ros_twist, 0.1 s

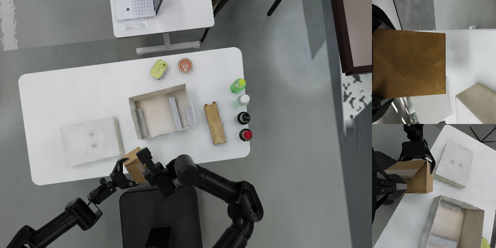R 367 -79 269, 19 33 -92, 46 -86 -21, 0. L 368 0 144, 48 -76 -44, 88 38 30, 104. Camera 470 -233 1366, 6 -2 -100, -11 -99 1

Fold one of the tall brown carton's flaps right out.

right_twist: {linear: {x: -0.061, y: 0.126, z: 0.024}, angular: {x: -0.02, y: -0.02, z: 0.01}}
right_gripper: {position: 0.000}
left_twist: {linear: {x: -0.006, y: -0.017, z: 0.017}, angular: {x: -0.04, y: 0.00, z: -0.02}}
left_gripper: {position: 0.063}
